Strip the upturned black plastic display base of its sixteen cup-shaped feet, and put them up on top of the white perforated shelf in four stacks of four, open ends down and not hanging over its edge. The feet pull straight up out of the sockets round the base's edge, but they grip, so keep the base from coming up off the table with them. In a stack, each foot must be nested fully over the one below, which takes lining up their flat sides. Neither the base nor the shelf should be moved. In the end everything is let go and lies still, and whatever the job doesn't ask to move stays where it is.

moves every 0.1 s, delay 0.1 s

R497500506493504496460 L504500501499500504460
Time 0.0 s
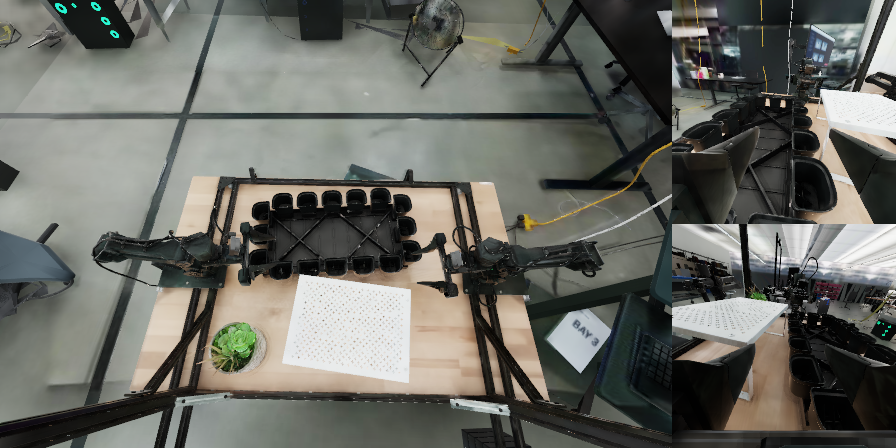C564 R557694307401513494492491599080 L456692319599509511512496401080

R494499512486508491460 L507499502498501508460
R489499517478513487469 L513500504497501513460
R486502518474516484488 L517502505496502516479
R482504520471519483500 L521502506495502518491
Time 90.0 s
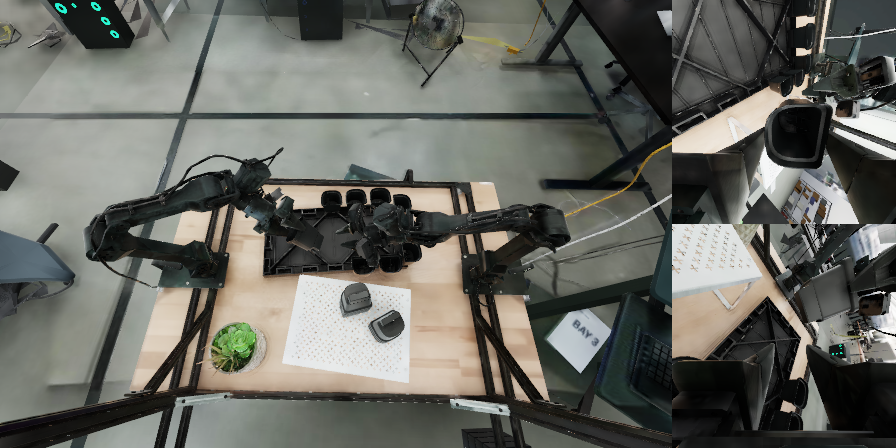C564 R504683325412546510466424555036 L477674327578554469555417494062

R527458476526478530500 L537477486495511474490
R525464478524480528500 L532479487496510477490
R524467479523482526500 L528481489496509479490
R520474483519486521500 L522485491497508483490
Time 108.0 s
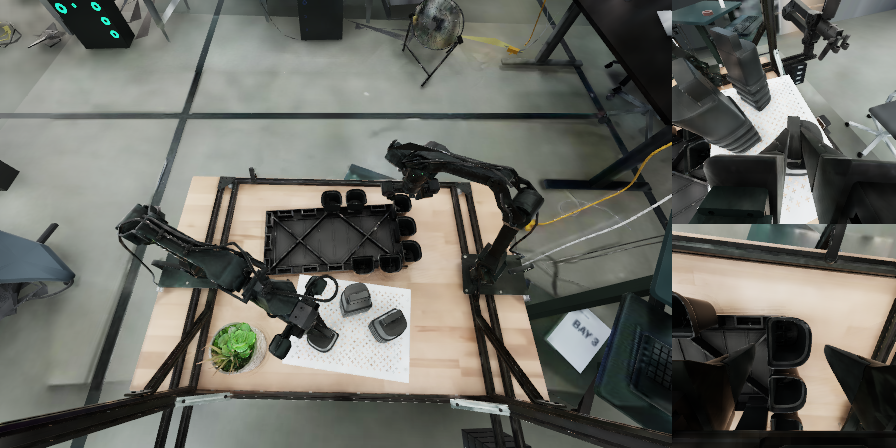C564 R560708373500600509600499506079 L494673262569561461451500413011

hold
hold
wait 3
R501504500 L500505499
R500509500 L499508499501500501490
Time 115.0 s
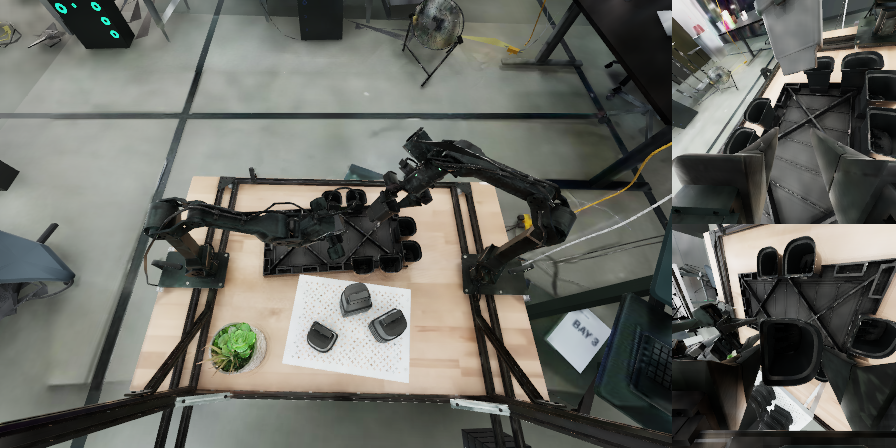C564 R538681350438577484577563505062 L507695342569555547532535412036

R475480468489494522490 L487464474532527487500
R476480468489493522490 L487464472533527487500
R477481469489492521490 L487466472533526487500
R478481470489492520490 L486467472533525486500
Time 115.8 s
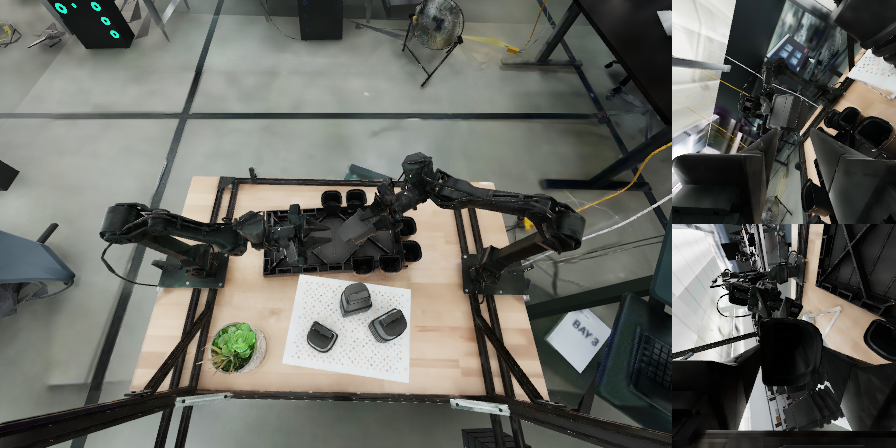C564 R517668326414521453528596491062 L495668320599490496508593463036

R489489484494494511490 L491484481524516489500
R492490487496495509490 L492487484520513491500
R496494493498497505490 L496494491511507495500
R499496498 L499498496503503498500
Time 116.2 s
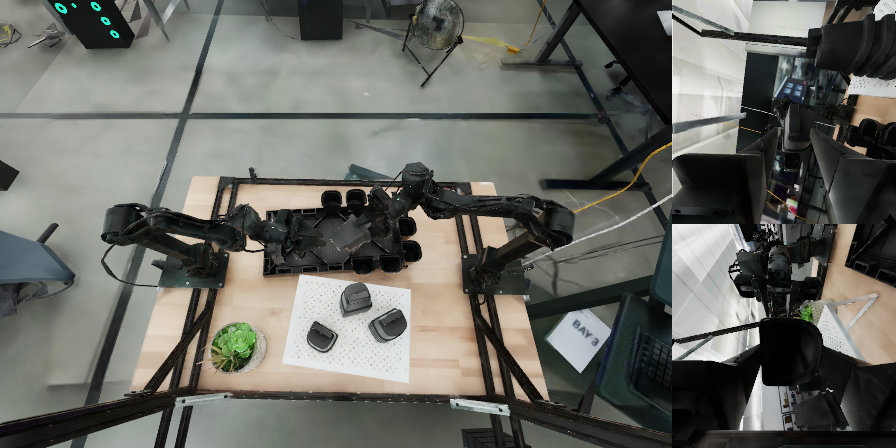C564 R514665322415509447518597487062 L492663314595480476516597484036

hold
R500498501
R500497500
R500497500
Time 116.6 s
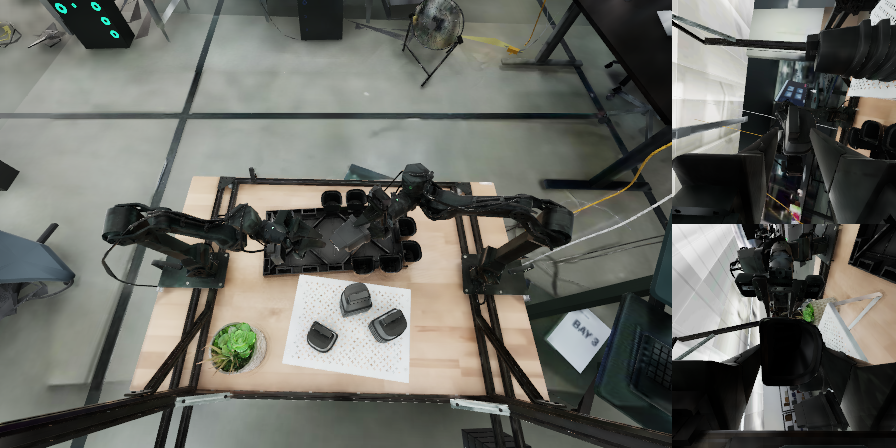C564 R513664322416508447517598487062 L492663314594480474517597485036

R500498500
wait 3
L506499499
L513498497
L519495495
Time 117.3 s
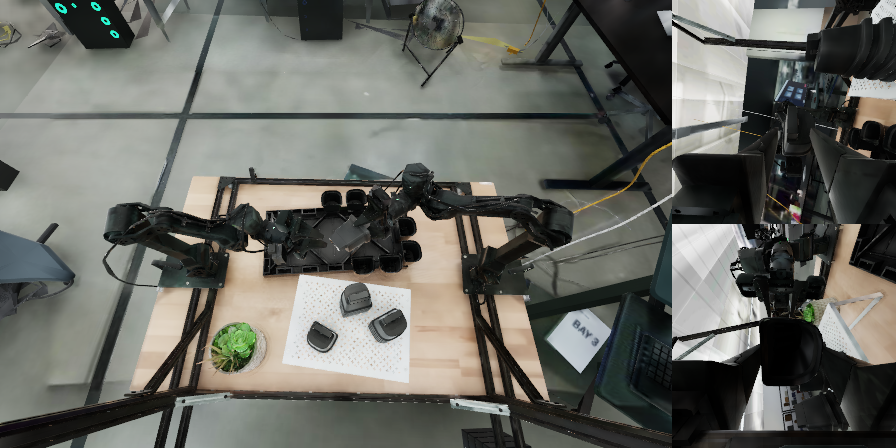C564 R513664322416508447517598487062 L494662314594480474517597485036

L524494494
L520495496501500501500
L513496497
L506498499501500500464
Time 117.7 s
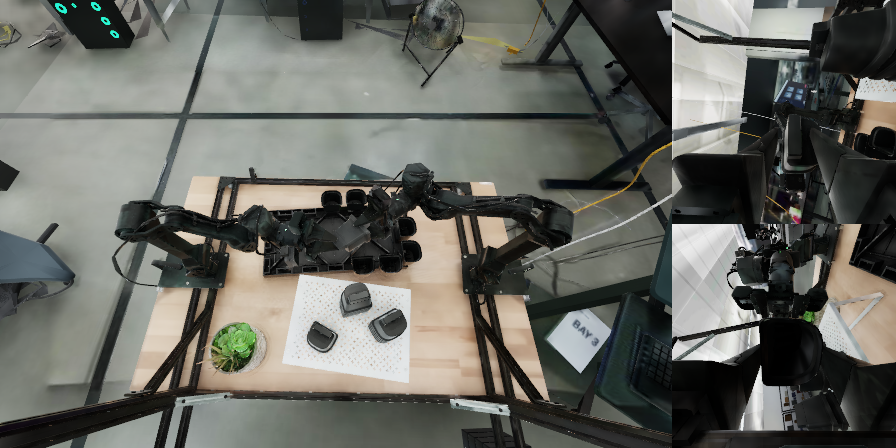C564 R513664322416508447517598487062 L501661311594480474516598485036

L502500499500500500464
L501500500500500500477
L501500500500500500490
R500500500499500500519 L500499500500500499490
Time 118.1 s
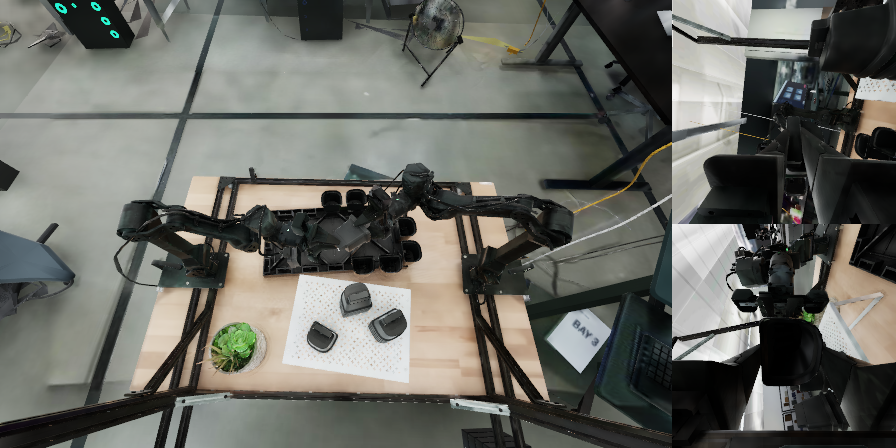C564 R513664322416507447517598487062 L503661311594481473516598486011

R499500500500500500519 L500499500500500499490
R502500501500500500515 L500500500
R504500504 L499501499
R510500508 L497501497
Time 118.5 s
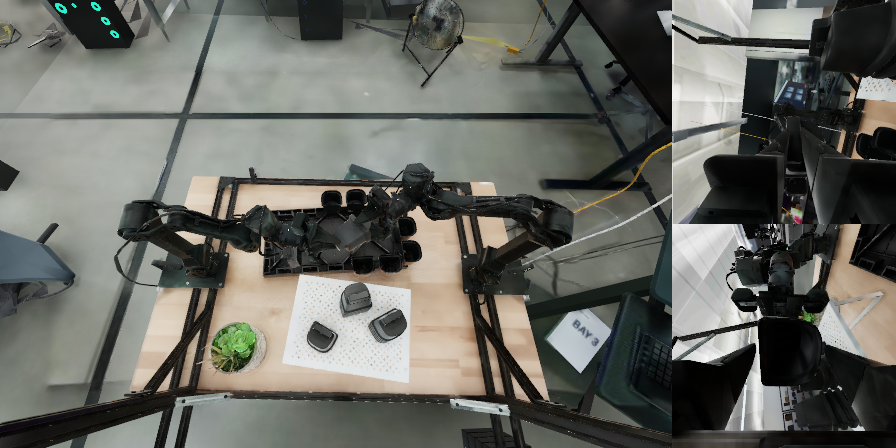C564 R514664322416507447517598487079 L503661311594480474516598486011

R514499511 L494500496
R511508516507500499500 L492492490494501504490
R507514521515500500500 L490485485489501508490
R502522527523500500500 L488476479484501512490
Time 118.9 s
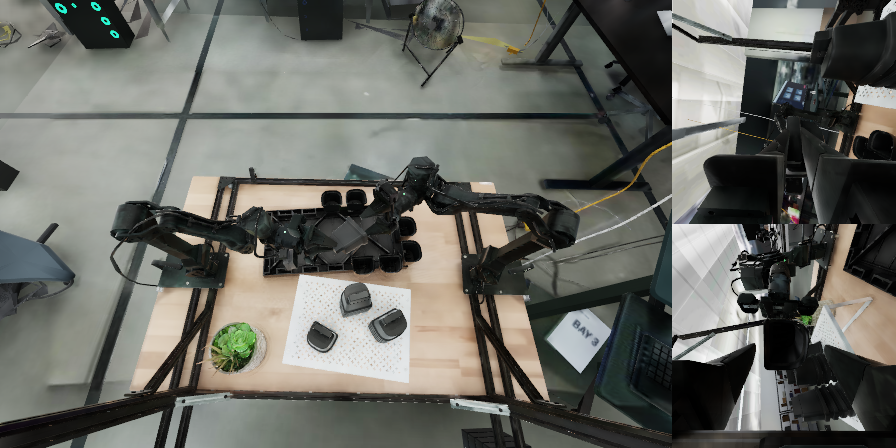C564 R518665327416511448517598492079 L500659308595483474512597481011

R499526530527499499500 L486472477480500515490
R497530533531497498500 L485472472477500519490
R496533536533496497500 L485472470476500520490
R496535539535493496500 L487477467475500522490
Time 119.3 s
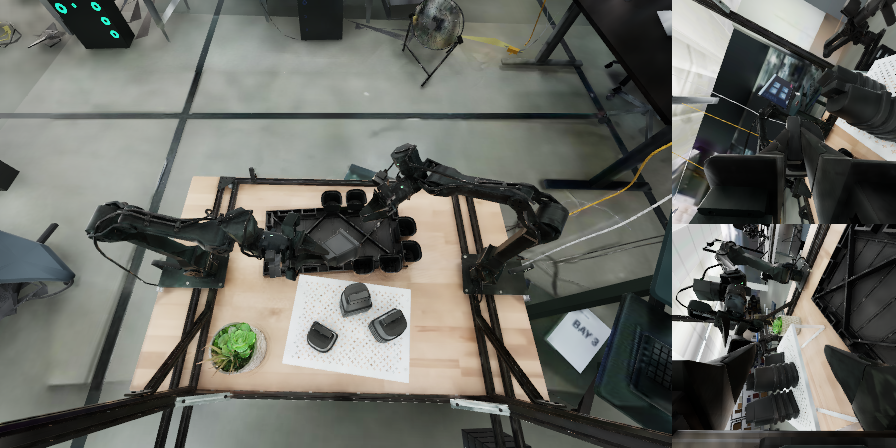C564 R519676339418534453521593531079 L495648298597500477489589456011

R495537542536491494500 L488481465474500524490
R495536543537488493500 L492490464474499525490
R496536544537486492500 L495499461475499526490
R497534543536484490500 L501511461476498527490
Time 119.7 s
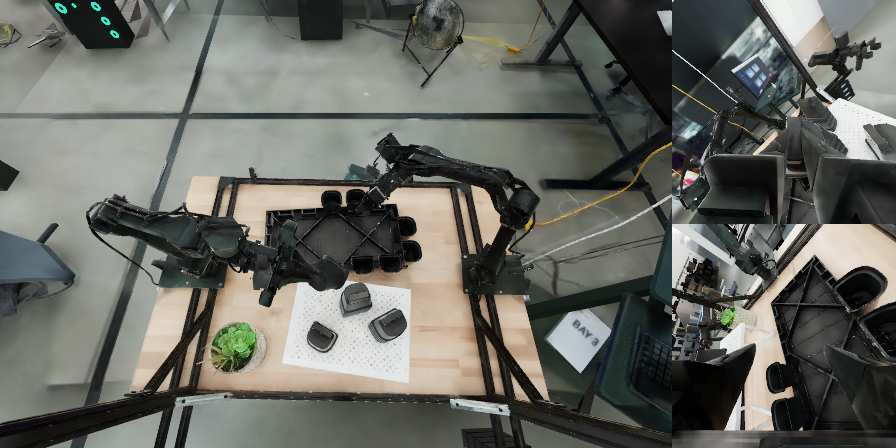C564 R518691356430563466521564574079 L490642284593526474463561429011

R497533542535484489500 L504516461477498528490
R497528539533484489500 L508522464479497526490
R496525537530485489500 L509523466481497524490
R497520530525487491500 L509524471484498521490
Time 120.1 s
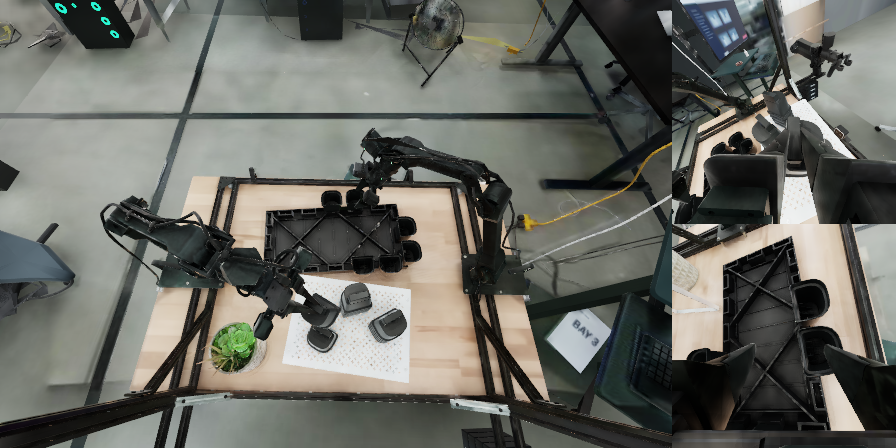C564 R518704374451586488504516599079 L492650268577554466451516414011

R498517524520489492500 L509521477487498517490
R499509513511494496500 L505512488493499509490
R499503504504498499500 L502503496498500503490
hold
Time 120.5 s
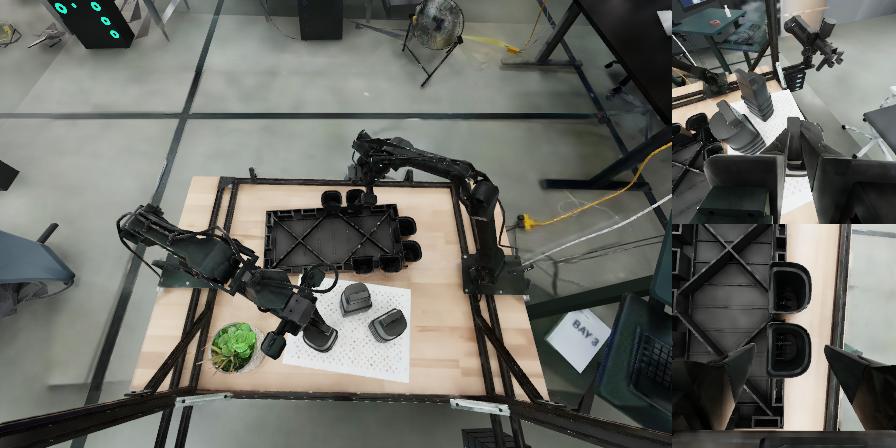C564 R518708380459591499494499600079 L494656262569562461452499412011

hold
hold
hold
R500505500 L501503499
R499509500 L501505499
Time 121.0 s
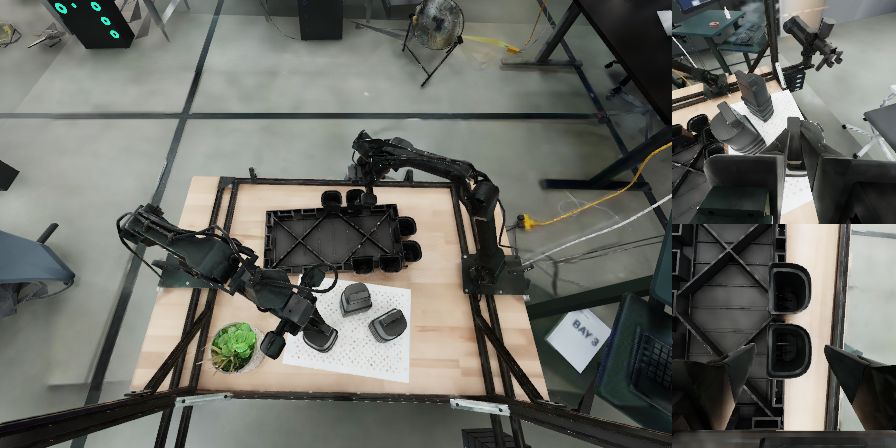C564 R517709380458591499494498600079 L494655262569561461452499413011

R499515501 L500513499
R500519501 L500519499
R500517500 L501524499
R500513500 L501526500
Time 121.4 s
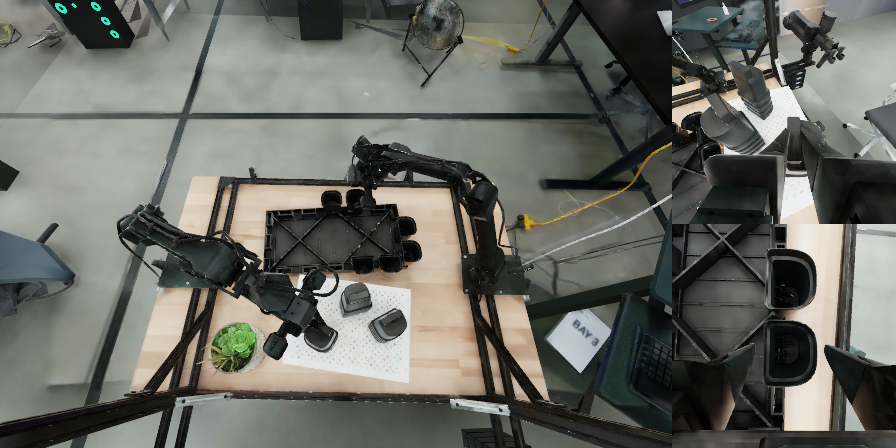C564 R517714380458591499494498600079 L494661262569562461451499413011

R500507500500500500467 L501525500
R500503500500500500467 L500524499
R499501500500500500478 L500516499
R500501500500500500486 L500511500
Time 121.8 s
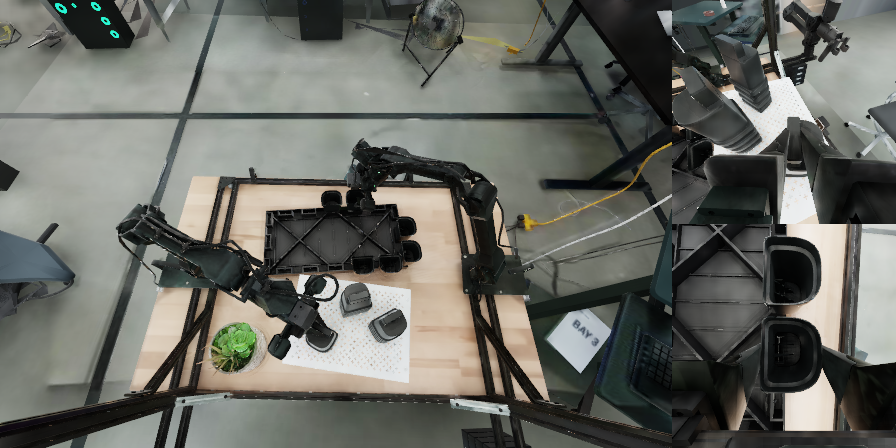C564 R517717380458591499494498600062 L494671262569562461451499413011

R500500501500500500486 L500505500500500500526
R500501500499500499486 L500501500500500500526
L500500500500500500521
L500500500500500500505
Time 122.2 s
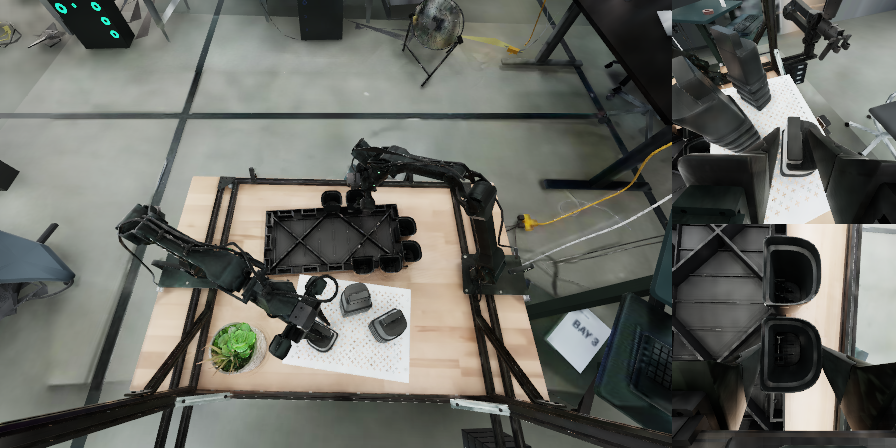C564 R517717380459591498494499600062 L494673262569562461451499413033

L500500500
hold
L497494501
L494489503
L490478505
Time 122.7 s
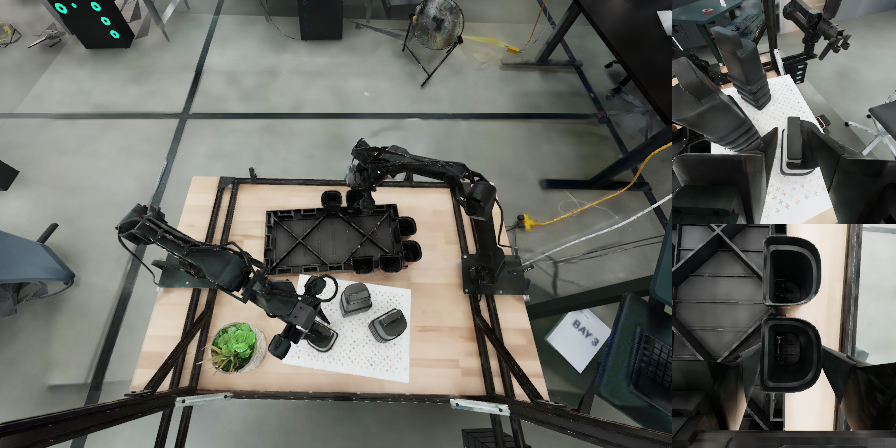C564 R517717380459591498494499600062 L493672262569562461451499413036

L488472506
L490479518499496501500
L494492529499492504500
L498506541499487506500
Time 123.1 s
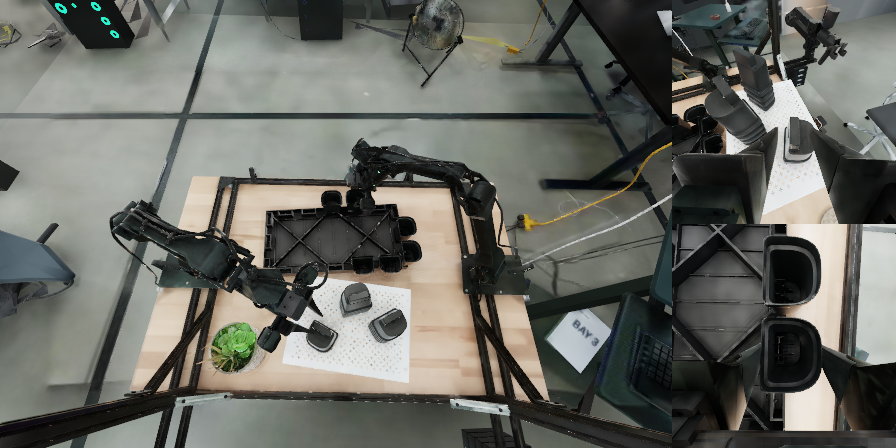C564 R517717380459591498494499600062 L490663267569562464455498411036

L500515547500485507500
L502525554500482509500
L503531559500480510500
L505536561499478510500
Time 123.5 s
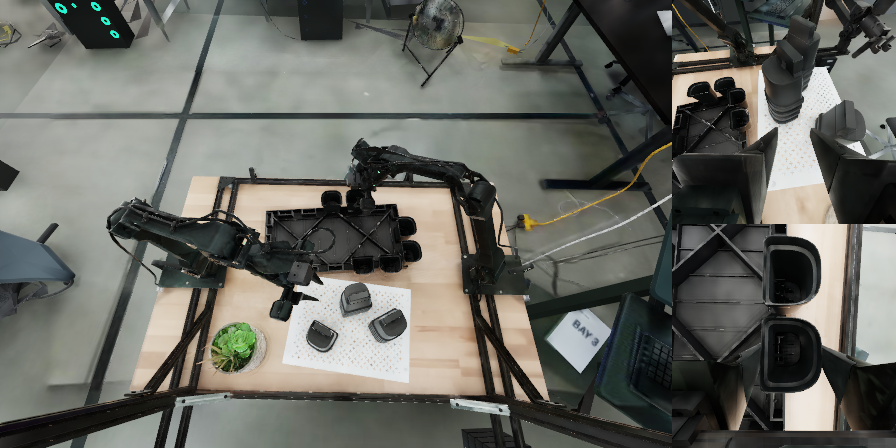C564 R517717380459591498494499600062 L491672290568571482480494402036

L505539561499478510500
L506541561499478510500
L506542560500478509500
L506544559500477509500
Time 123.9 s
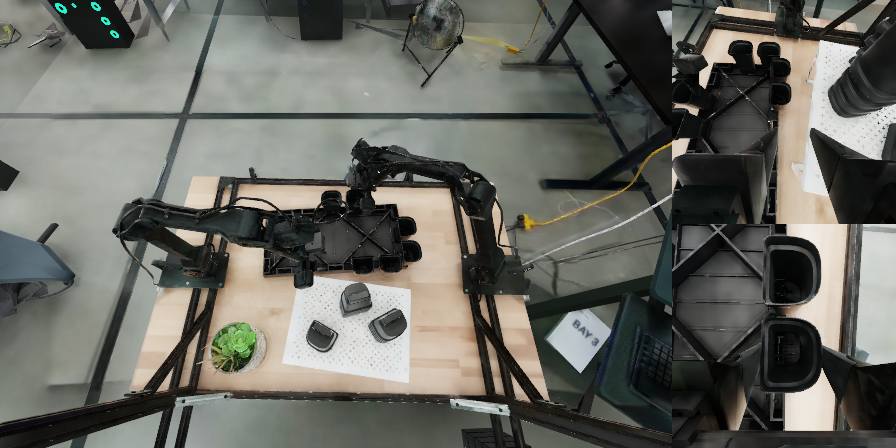C564 R517717380459591498494499600062 L494688315560580502512493401036

L506545558499477509500
L506546557499479508500
L505547556499480507500
L505547552499482506500
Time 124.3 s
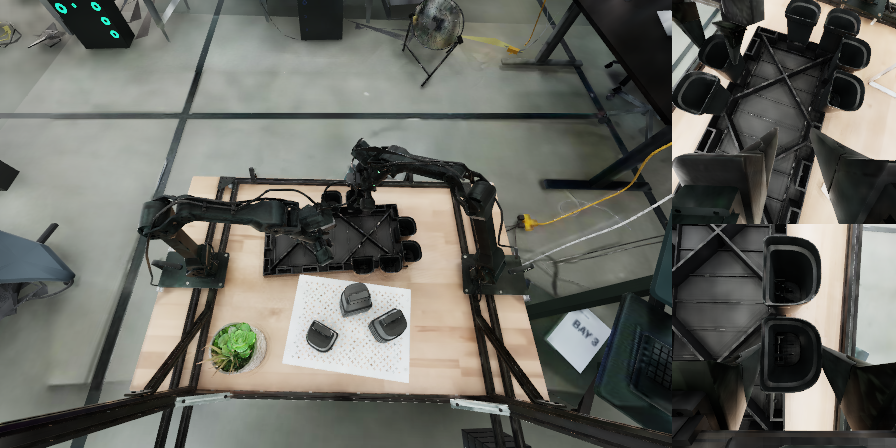C564 R517717380459591498494499600062 L497704335549585516538496408036

L504547548500483506500
L504543539500486504500
L504541532500489503500
L502535518500494502500
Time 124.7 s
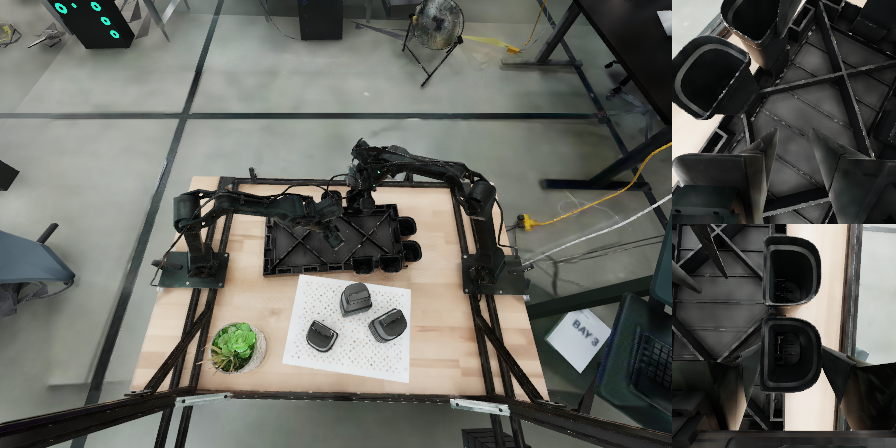C564 R517717380459591498494499600062 L499722353538589526558499418036

L502530506
L501521500
L500514500
L498510499
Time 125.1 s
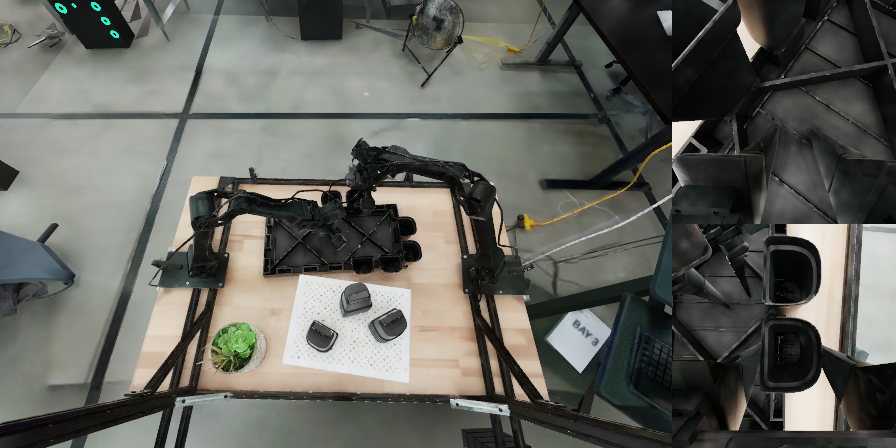C564 R517717380459591498494499600062 L499733356536589527560500420036

L496509499499500502500
R499499500501500501490 L493511497498500504500
R499497500 L492512497498500504500
R499494500 L492512497498500504500
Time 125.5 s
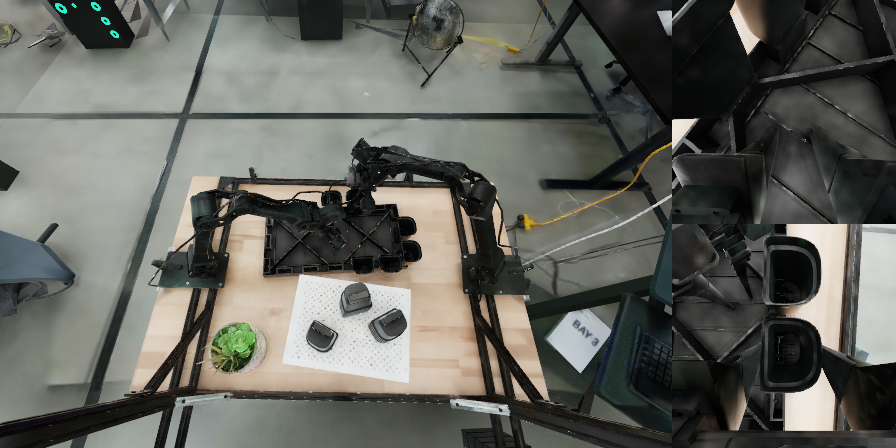C564 R517717380459591499494499600062 L499734356536589527560500420036

R498491501 L493511497499500504500
R499486501 L494509497499500503500
R500481500 L494509498
R500475500 L494508498
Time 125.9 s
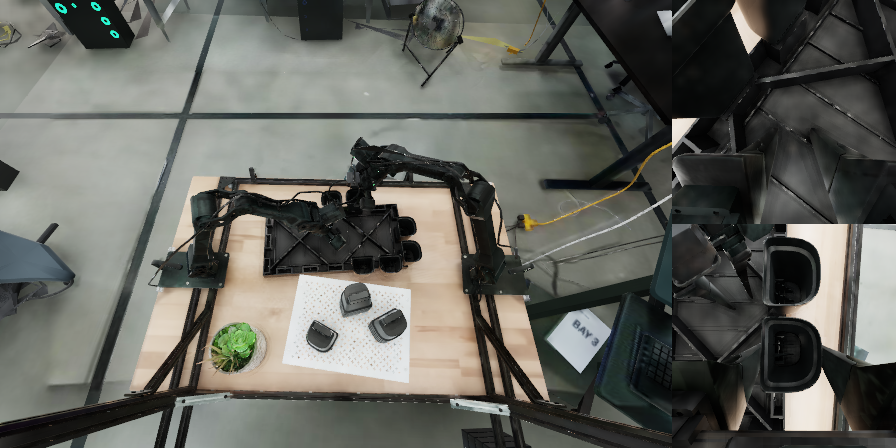C564 R518715380460592498494499600062 L499734356536589527561500420036

R500469500 L496505499500500502500
R500467500 L501497501501500499500
R501470500 L505488503501500497500
R502470496506498502490 L502478501
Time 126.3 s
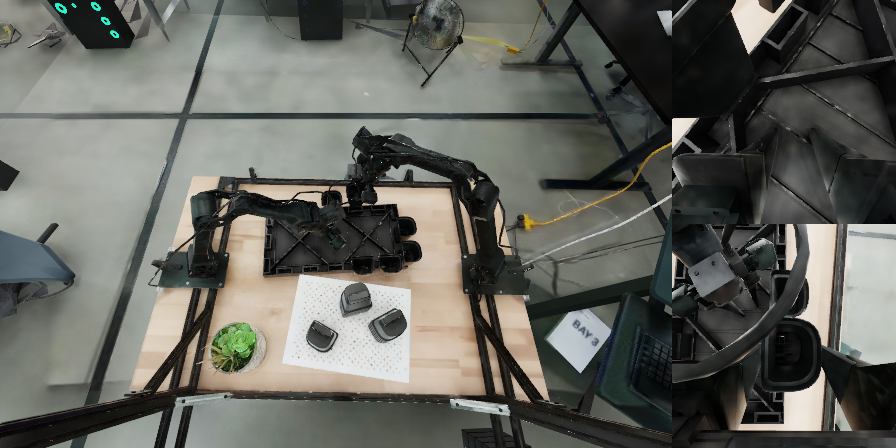C564 R517703380459591499494499600062 L499734356536589527561500420036

R504472492512495504490 L500468500
R503474485520493506490 L500461497495498492500
R502474481524491508490 L499461494490496484500
R501476474527490510490 L498460491484494476500
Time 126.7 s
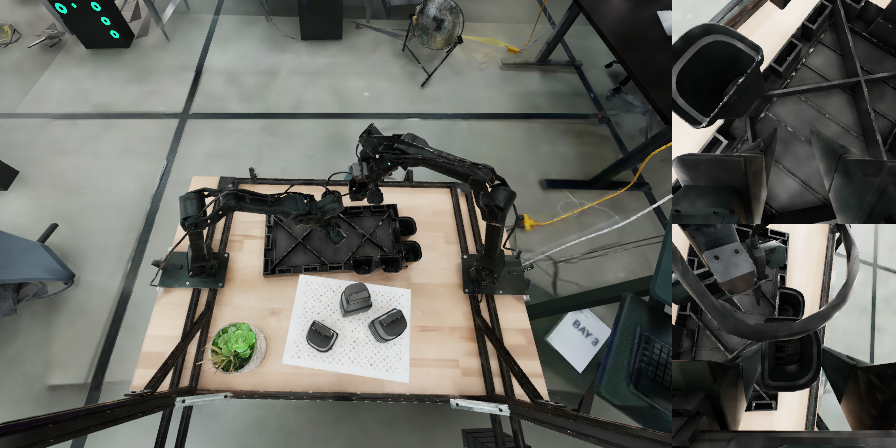C564 R518692375454588513487479597062 L499722356541588524562493422036

R500477470529490512490 L498460490481493472500
R500478467531490513490 L499459489479493469500
R499478465532490514490 L499459489477492467500
R498479463532489514490 L498459489476492466500
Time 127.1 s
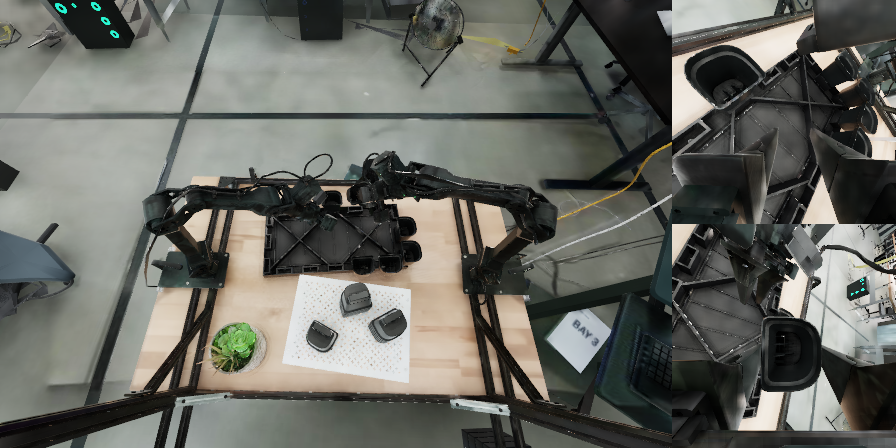C564 R518683363438569537480440577062 L498706352570570508559449437036

R499481462531489515490 L497459489475493466500
R499481462530490515490 L497460490476494468500
R498483462529490514490 L497462491476495469500
R497484465527491513490 L497465492477496471500
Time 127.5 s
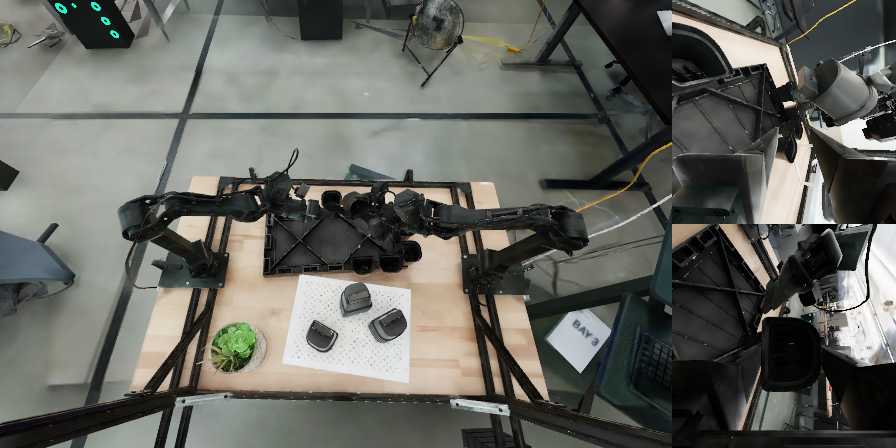C564 R516676347421537549483410541062 L497690349594534499532411469036

R498486467525492512490 L497468493478497473500
R498489473520494510490 L498473496481498478500
R498492478517495508490 L499479496484498481500
R499495488509498505490 L499489499492499490500
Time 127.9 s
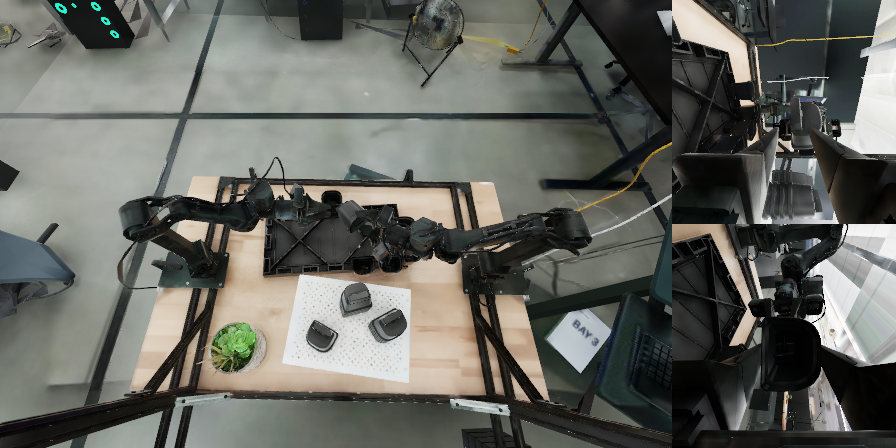C564 R514671334412509547493401508062 L496678347600500499500400498036

R500498496503500502490 L499497500497500497500
hold
hold
hold
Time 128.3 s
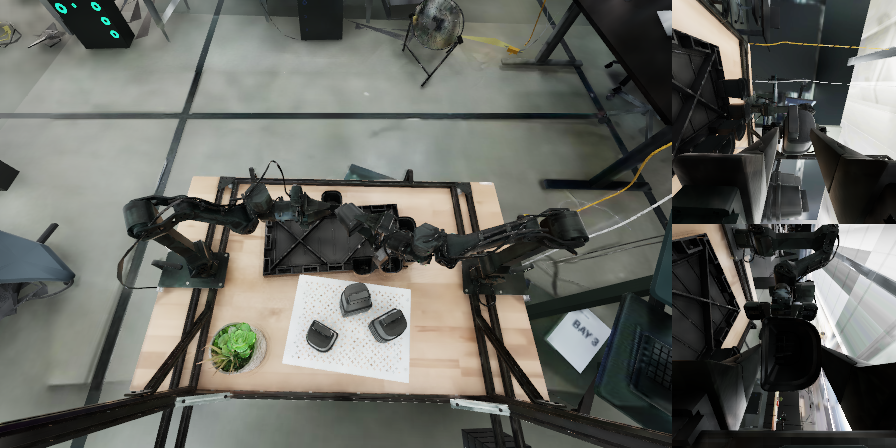C564 R514671332411505546495400502062 L496676347600495500495400503036

hold
L507499500
L514499501
L521497502501500500500
L524497502
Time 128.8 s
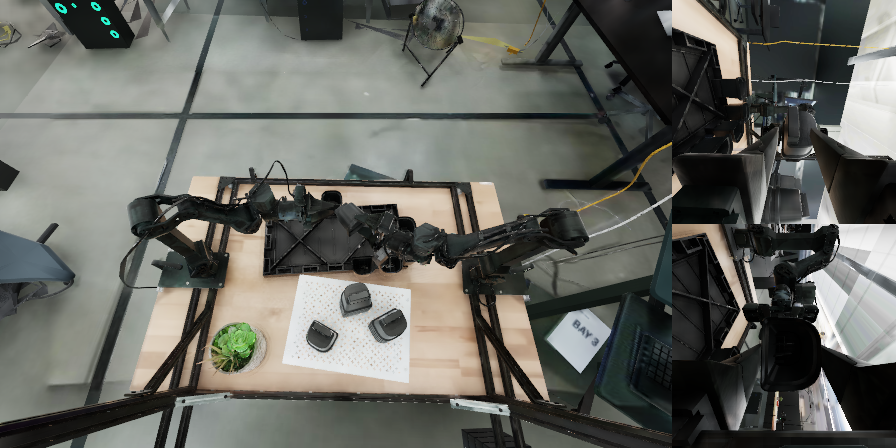C564 R513671332411505546496400502062 L500676347600495500495400503036

L520498501
L514498501501500501500
L507499501501500501464
L503500501500500500464
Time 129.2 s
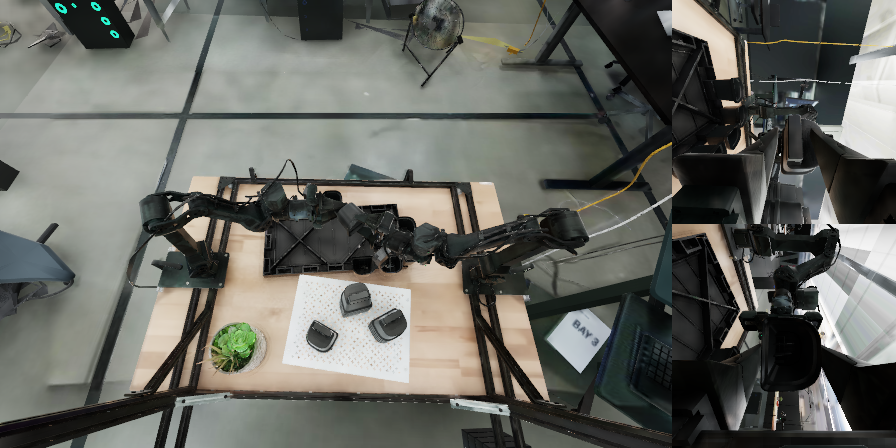C564 R513671332411505546496400502062 L507675347600496500496400502030

L500500500500500500476
L500500500500500500490
R500500500500499500519 L500500500500500500490
R500499500500499500519 L501500500500500500490
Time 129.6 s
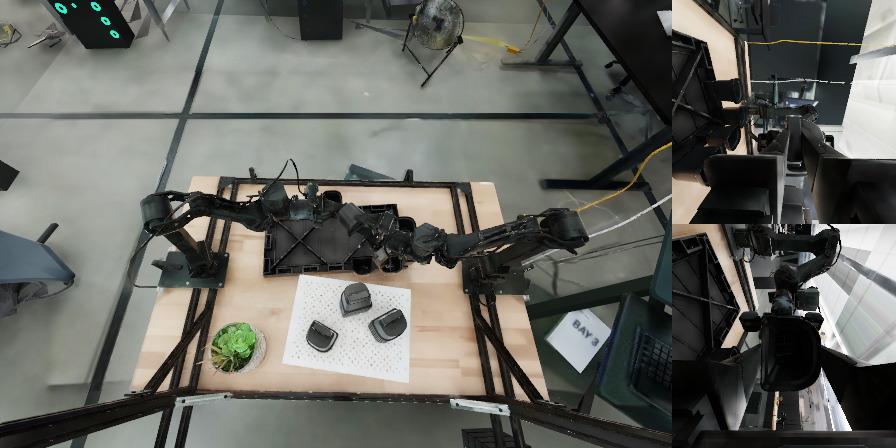C564 R514671332412505546496400502063 L507675347600496500496400502011

R502501498500500500515 L500500501
R504501496 L499500502
R508501490 L497499503
R512500487 L495500506
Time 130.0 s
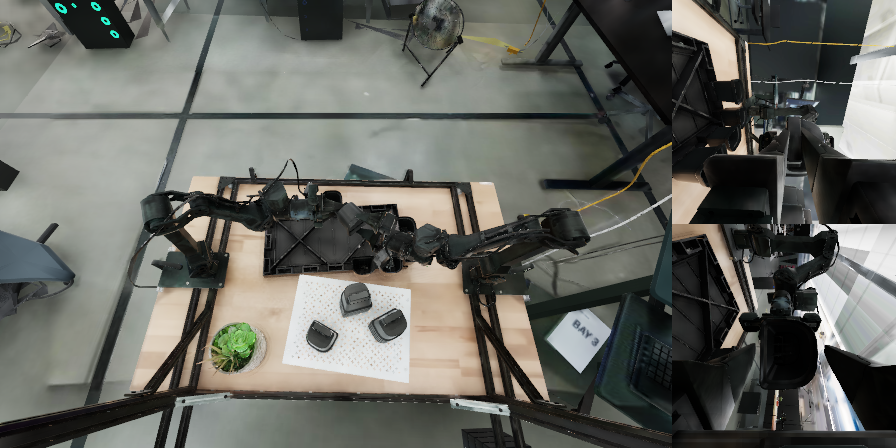C564 R515670331411504546496400502080 L507676348600496500496400502011

R509502493494501498500 L490498496506503503490
R505506502489501497500 L486495485513507505490
R498511512484502496500 L483489472520511506490
R493514517481502496500 L481485465523513507490
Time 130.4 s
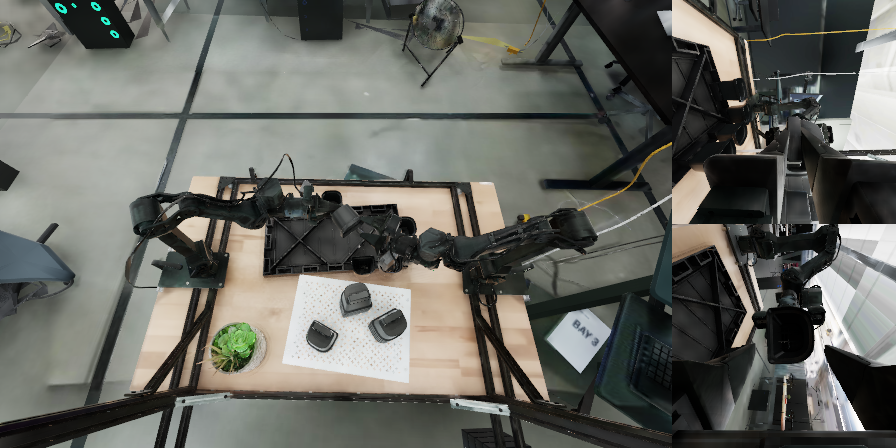C564 R517671330412511547494401511080 L503674345600500493499400491011

R488518524477504494500 L480481457526514507490
R485522528475504492500 L480478452527516506490
R482524531472504492500 L481475446529517505490
R481526534471504491500 L482473443530518504490
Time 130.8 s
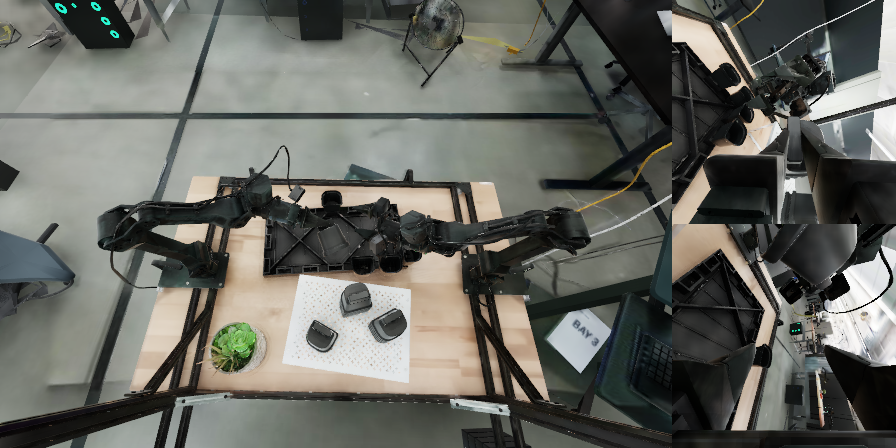C564 R513679340417532546489410543080 L495665327596513474500410456011

R480528535471504491500 L484474440530519504490
R480528536470505491500 L487475440530519503490
R479528536470505491500 L493477438531518503490
R479528536470505492500 L498479438531517502490
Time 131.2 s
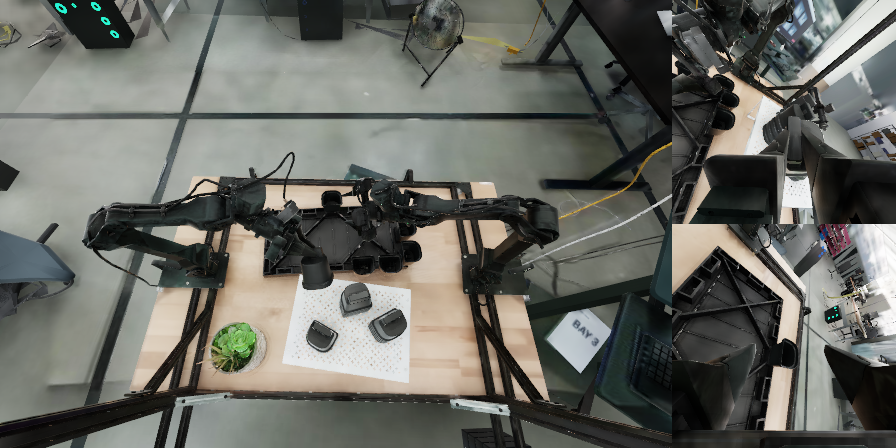C564 R506690355425557533486437576080 L489654302585531458486436425011

R480526535471504493500 L504483440530516501490
R482525533472504493500 L508487442529516500490
R484523530474504494500 L512492447528514500490
R486522528476505495500 L513497452527512499490
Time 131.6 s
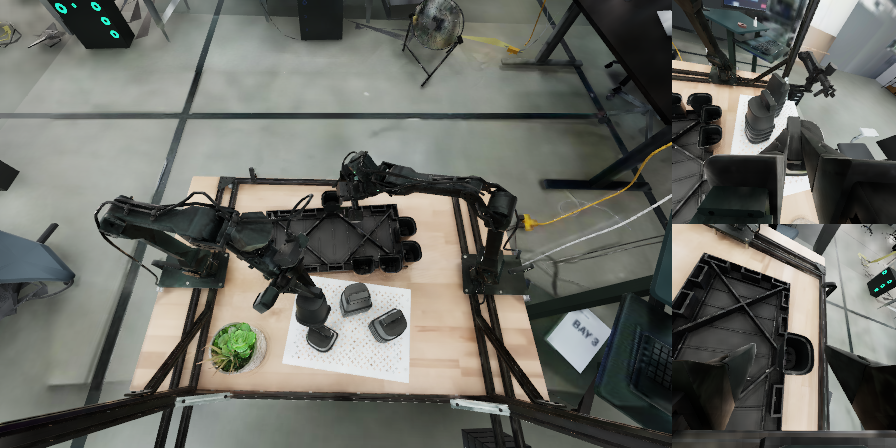C564 R499701370432572513489473596080 L490648277574550455466471411011

R489517520481504496500 L513502463523510499490
R492514517485503497500 L512504471520508499490
R495507509492501499500 L507503485511504499490
R499503503496500500500 L503501495504501499490
